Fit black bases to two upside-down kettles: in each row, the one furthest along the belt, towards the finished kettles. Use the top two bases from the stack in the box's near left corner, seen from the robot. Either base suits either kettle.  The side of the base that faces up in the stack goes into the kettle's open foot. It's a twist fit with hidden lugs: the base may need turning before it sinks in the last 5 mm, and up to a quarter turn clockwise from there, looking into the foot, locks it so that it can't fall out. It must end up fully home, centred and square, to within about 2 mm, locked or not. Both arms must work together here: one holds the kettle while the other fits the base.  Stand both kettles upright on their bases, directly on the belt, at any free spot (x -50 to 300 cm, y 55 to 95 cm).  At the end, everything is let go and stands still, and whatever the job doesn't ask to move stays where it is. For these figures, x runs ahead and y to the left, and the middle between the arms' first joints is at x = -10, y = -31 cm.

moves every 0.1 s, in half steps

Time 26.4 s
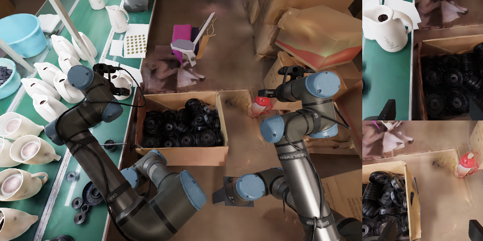C562 R601664370503585552600502492088 L419671380502588547600500495088

R483512502497500501460 L482504495499508502460
R466524504493500501460 L463508489495516504460
R422554510486500501460 L415518477491536509460
R393576513479498500460 L381524467489550512460
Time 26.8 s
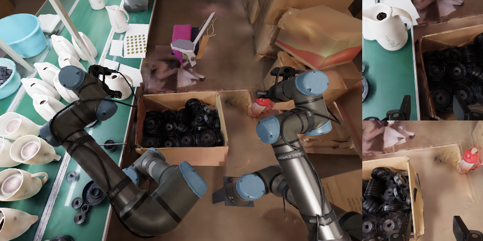C562 R593669371502588547600502492050 L411673378505590543598503481051

R363596517475498500475 L349532459486562513476
R360600515475498500486 L346532457485564515483
R356602518475500500500 L341534457484566516500
R357602516474500502500 L342534455484566516500
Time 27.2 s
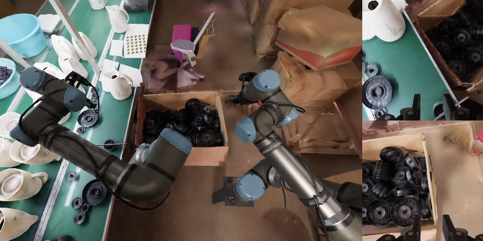C562 R568687374502594533600501493030 L383679370511594531582509444031

R356600518472500501500 L342534455485566515500
R354600517472498501500 L342534455483566514500
R354600517474498502500 L342534455484566516500
R354598517474498502500 L342534455484566516500
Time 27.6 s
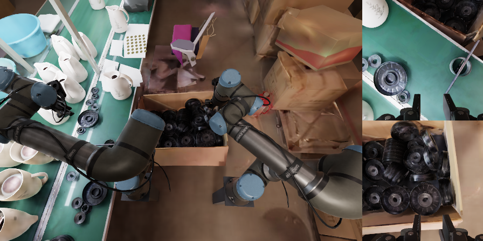C562 R542705377501599517600501493030 L355685362512598517551508415031

R354598517474500502500 L340534454484566516500
R354598517474498502500 L340534454485566515500
R354598517474500502500 L340534454484566516500
R354598517474498502500 L339534456484566516500
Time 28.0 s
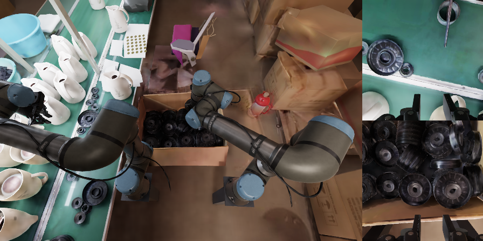C562 R516723380500600500600500494030 L326691354506600503512502401031

R356598518475500500500 L347538458485558515500
R356600518474498502500 L354540459487552511500
R363608514479500500500 L377546463493532505500
R369616511481498501500 L391550466496518503500
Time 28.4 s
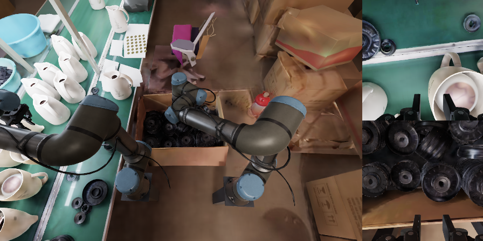C562 R491741383499599486600500494030 L302698347500600496483496401031

R383630505491500500500 L407554470
R392636503 L411554472
R398644499 L432540479
R397644501 L454528484
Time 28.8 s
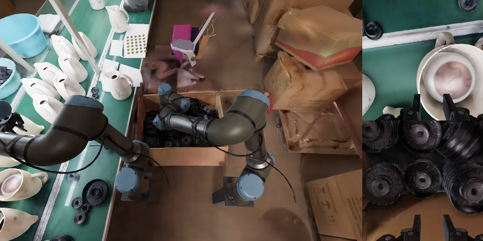C562 R472766384499599483600500494030 L288707343500600495482495402031

R402640497 L479512493
R407636495 L490506497
R424624486
R435614481
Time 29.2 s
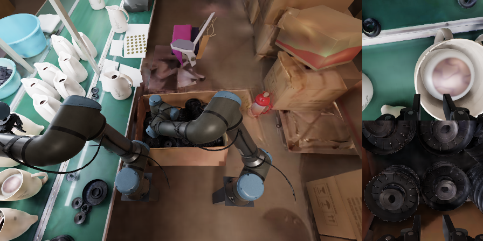C562 R456789382499598483600500494030 L286708342499600495482495402031

R450598475
R454592475
R468568480
R476550485
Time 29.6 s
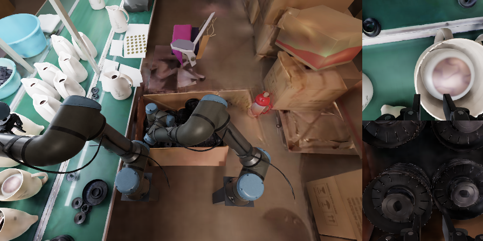C562 R449804379499598483600500494030 L286708342499600495482495402031

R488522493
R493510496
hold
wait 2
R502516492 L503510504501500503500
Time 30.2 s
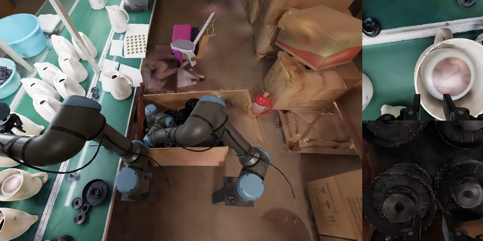C562 R448806378499598483600500494030 L286708342499600495482495402031

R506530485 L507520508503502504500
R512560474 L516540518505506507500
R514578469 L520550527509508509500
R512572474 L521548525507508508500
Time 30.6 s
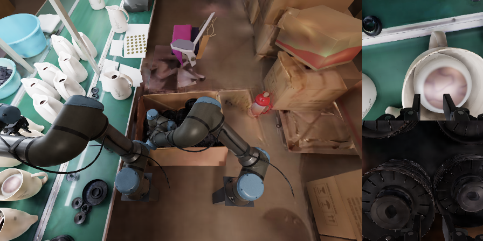C562 R450816374499599483600500494030 L288715345495600499479498402031

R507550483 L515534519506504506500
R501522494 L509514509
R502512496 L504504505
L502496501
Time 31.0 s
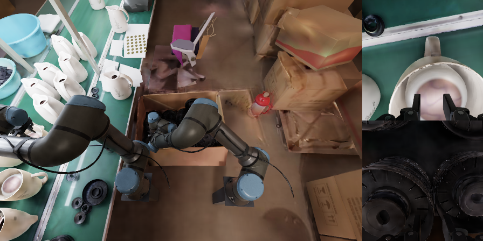C562 R450821373499598483600500494030 L289718347493600501478499402031

hold
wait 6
L500498509
L498496517
L492492539
